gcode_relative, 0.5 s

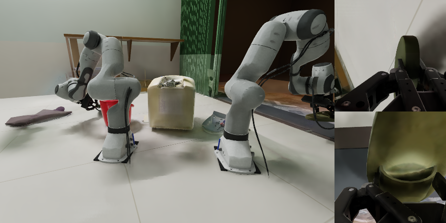R 277 -913 149, 18 -44 -88, 91 41 -1, 75. L 472 692 83, 72 -40 -56, -47 30 -83, 20. Camera -761 -46 485, 94 11 -32, 12 -99 0

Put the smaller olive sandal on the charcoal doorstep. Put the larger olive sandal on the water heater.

T1 G91 G1 X3.5 Y2.2 Z0.2 A0.0 B0.0 C0.0 S34.9
T2 G91 G1 X0.0 Y0.0 Z0.0 A0.0 B0.0 C0.0 S0.2
